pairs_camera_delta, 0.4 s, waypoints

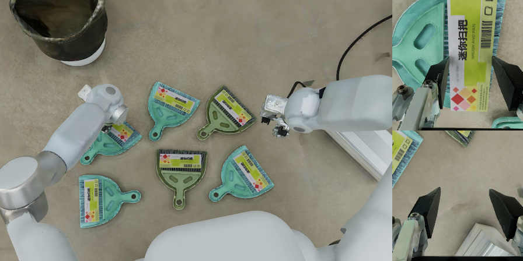R 241 -27 1334, -3 5 100, 33 -94 5, 55. L -270 -20 1470, -13 18 98, 63 -74 22, 44. Camera 1473, 0 -25 -97

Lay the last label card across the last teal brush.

R: position x=+0 y=+0 z=+0 rotation rx=+0.1 ry=+0.0 rz=+0.0 grip=+1 | L: position x=+1 y=+5 z=+6 rotation rx=-0.2 ry=-0.1 rz=+1.4 grip=-5
